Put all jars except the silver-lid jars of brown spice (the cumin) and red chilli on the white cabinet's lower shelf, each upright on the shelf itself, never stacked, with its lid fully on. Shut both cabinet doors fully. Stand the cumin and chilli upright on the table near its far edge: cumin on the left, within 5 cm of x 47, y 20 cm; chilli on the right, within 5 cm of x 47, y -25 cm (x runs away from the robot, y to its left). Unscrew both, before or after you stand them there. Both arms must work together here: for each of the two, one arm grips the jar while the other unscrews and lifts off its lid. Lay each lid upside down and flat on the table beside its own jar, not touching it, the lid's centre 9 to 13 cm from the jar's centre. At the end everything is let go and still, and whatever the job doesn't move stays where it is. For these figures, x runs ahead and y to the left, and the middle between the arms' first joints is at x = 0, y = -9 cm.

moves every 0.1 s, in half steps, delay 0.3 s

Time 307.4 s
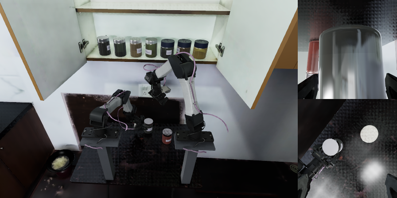C535 R514691505511597523556513418089 L499764519580560495505501600077

R477674521461544514500 L529462526511506489490
R481674511461544514500 L527466523511506489490
R488654497469536510500 L525468523511506489490
R495634486476528507500 L523472521511506489490
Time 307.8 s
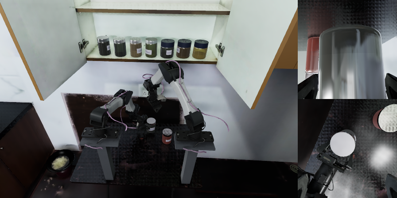C535 R507717518502599512537510408089 L502763520580559495507499600077

R503594476480518501500 L521476517509506488490
R505568478486512499500 L517478513507506490490
R509562476488508497500 L516492509505504490490
R513568473488506495500 L514502505504504492490
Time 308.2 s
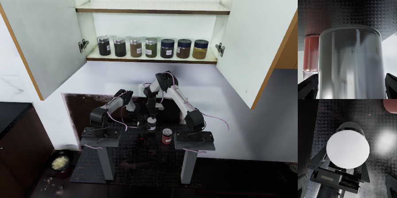C535 R504735521496600506525507403089 L503763521581559495507498600077

R520580467486504493500 L512512503504504492490
R524586461484504491500 L510518499502504494490
R524582461484504491500 L510514501502504494490
R522574465486504491500 L512508505502504494490
